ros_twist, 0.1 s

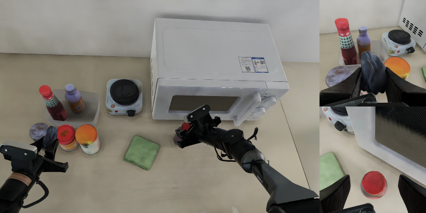R 334 -193 125, 55 36 -75, 53 -85 -2, 72. L 261 229 190, 88 -23 -43, -25 -97 0, 29. Camera 0 -4 881, 48 -11 -87, -5 -99 10

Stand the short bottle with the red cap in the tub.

right_twist: {linear: {x: 0.000, y: -0.001, z: -0.005}, angular: {x: -0.03, y: 0.01, z: 0.02}}
right_gripper: {position: 0.030}
left_twist: {linear: {x: 0.000, y: 0.000, z: 0.000}, angular: {x: 0.00, y: 0.00, z: 0.00}}
left_gripper: {position: 0.000}
